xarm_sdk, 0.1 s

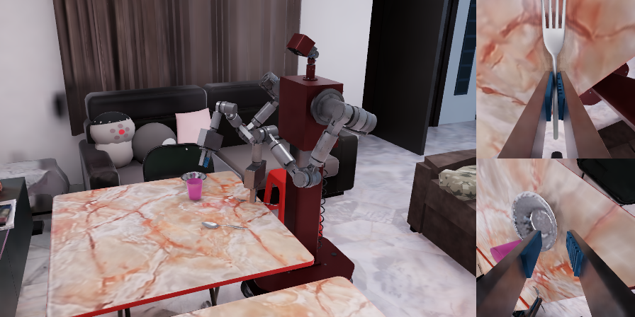R 434 -242 84, 37 26 -89, -73 -51 -46, 32. L 319 125 33, 5 -5 -100, -68 -73 0, 5. Camera 958 1674 834, -32 -88 -34, -94 35 0
right.set_servo_cartesian([434.4, -241.8, 84.4, -152.9, 0.1, -55.1])
right.set_gripper_position(363)
left.set_servo_cartesian([319.0, 125.1, 33.1, 180.0, -4.3, -43.0])
left.set_gripper_position(61)

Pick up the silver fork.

right.set_servo_cartesian([432.9, -241.2, 81.3, -153.0, 0.4, -55.3])
right.set_gripper_position(364)
left.set_servo_cartesian([335.8, 125.5, 33.2, 180.4, -3.3, -31.7])
left.set_gripper_position(0)
